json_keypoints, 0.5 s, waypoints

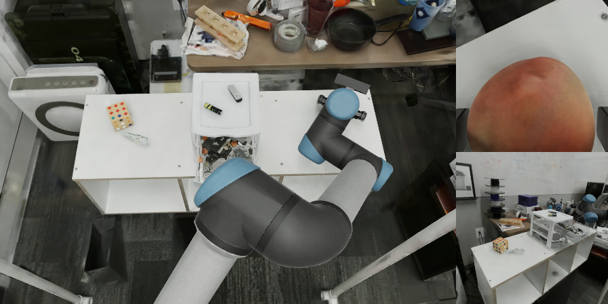R 782 -432 30, 49 -26 -83, -47 -88 0, 85. Camera 108 -77 1053, 46 -1 -89, -2 -100 0
{"arm": {"points": [723.3, -400.2, 129.5, 806.9, -385.3, 29.8, 757.7, -477.9, 29.8]}}

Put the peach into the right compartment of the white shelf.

{"arm": {"points": [724.9, -400.2, 130.1, 807.7, -387.3, 30.5, 760.2, -476.5, 30.7]}}
